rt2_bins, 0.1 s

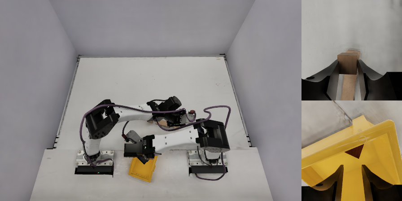R 0 25 56, 19 19 -96, 74 -67 1, 32. L 182 -154 85, 0 -70 -71, -98 13 -14, 32. Camera -164 -6 964, 48 1 -88, 0 -100 -1

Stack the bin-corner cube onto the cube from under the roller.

0 128 128 128 128 128 128 168 128 127 126 129 129 121 208
